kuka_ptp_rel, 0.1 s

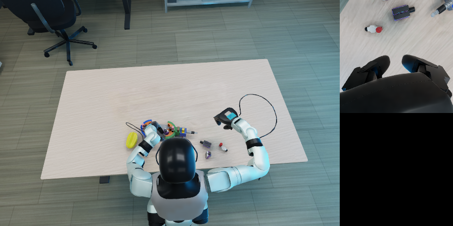R joints -31 -79 20 10 -20 -28 11, 299 -248 174, 0 1 -100, 70 71 0, 20, tips -11 68 125, -10 95 123, -47 42 56. L joints -51 26 -38 8 21 70 -30, 305 71 57, -31 -58 -75, 90 8 -43, 53, tips 14 48 128, 15 111 132, 46 40 54. Camera -112 27 1105, 47 -1 -88, -5 -100 -2

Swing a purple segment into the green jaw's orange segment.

R: GRIP(25.2)
L: PTP_REL {A1 0.11, A2 -0.15, A3 -0.20, A4 -0.56, A5 0.02, A6 0.65, A7 0.10}
L: GRIP(60.0)
